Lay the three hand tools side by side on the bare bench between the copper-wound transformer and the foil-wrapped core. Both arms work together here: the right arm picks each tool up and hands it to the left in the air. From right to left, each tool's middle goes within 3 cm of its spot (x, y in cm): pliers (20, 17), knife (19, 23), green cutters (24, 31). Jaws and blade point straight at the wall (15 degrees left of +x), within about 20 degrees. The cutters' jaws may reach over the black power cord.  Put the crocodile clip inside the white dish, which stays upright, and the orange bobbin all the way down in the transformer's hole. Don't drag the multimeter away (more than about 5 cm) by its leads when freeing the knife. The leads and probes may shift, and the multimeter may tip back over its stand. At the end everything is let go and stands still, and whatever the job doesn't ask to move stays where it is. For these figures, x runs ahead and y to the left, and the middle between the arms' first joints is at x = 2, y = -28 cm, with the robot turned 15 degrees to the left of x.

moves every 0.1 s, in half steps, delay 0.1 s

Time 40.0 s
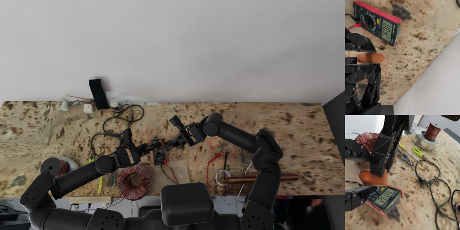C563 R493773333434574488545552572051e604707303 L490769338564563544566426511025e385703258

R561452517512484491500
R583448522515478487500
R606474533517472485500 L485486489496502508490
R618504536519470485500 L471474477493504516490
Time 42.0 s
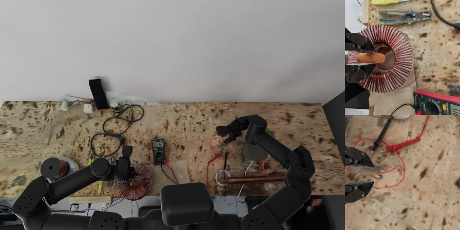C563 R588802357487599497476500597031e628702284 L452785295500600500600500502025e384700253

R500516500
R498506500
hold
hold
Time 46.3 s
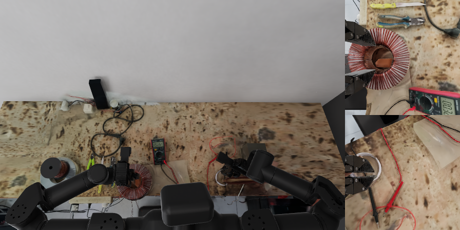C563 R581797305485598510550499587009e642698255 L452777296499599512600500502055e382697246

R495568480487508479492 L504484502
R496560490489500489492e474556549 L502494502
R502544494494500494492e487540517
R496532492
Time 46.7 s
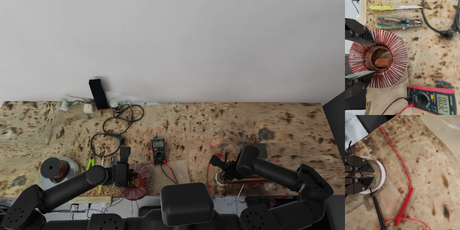C563 R581809303496600503553500585009e638704265 L451775296499599513600501502059e382696245

R500516496
R500504498
hold
hold
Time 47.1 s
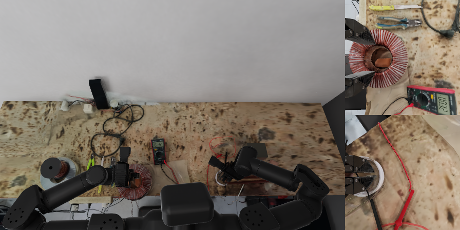C563 R581811302496600503553500585009e638706266 L452775296499599513600500502059e382696245

hold
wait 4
R500500500500500500514
R500500500500500500510
R500500500500500500508
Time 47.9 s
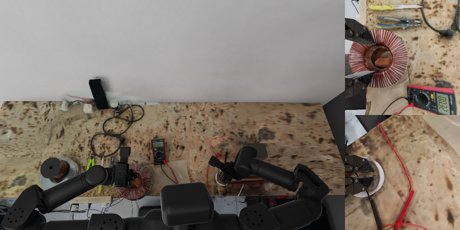C563 R581811302496600503553500585017e638706266 L452775296500599513600500501059e382696245

hold
hold
hold
hold
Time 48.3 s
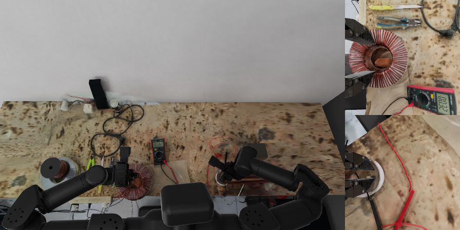C563 R581811302496600503553500585018e638705265 L452775296500599513600500501059e382696245

R500476500
R500454500
R500422510508500510517
R501404512515500519517
R504408510519500523532
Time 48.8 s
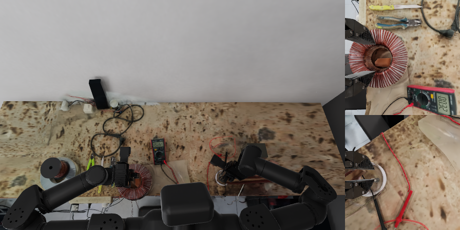C563 R580798302488599505553502585030e641699258 L452775296500599513600500501059e382696245

R502424506519500523524
R504450500513502517522
R506468500508502510512
R502486502504500504507
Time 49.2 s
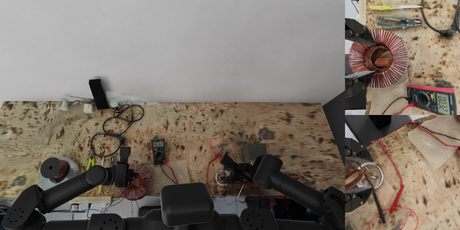C563 R580787302476596515553500585058e645690242 L452775296500599513600500501059e382696245

R500496502
hold
hold
hold
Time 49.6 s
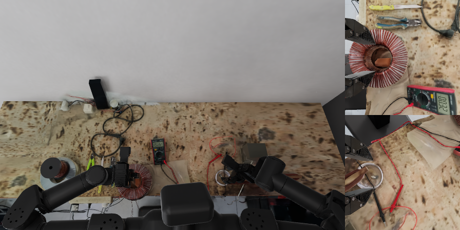C563 R580786302476596515553500585060e645689240 L452775296500599513600500501059e382696245

hold
hold
hold
hold
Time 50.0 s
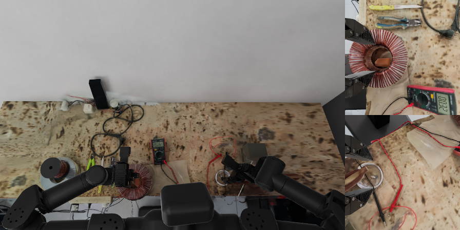C563 R580786302475596515553500585060e645689240 L452775296500599513600500501059e382696245

hold
hold
hold
hold
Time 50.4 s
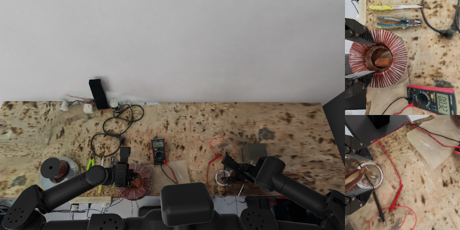C563 R580786303475596515553500585060e645689240 L452775296500599513600500501059e382696245

hold
hold
hold
hold
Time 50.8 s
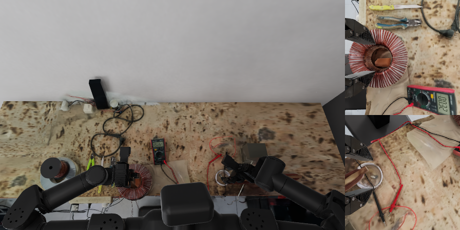C563 R580786303475596515553500585060e645689240 L452775296500599513600500501059e382696245

done
